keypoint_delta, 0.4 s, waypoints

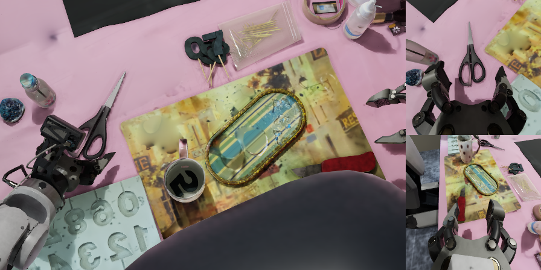R 306 878 218, -89 44 -14, -15 1 99, 65. L -225 962 202, 32 57 75, 88 11 -46, 102. Camera 1005, 0 98 22, 100 0 0

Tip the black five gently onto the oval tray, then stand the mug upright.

R500500500499500504501500495 L579487377537440515503456528
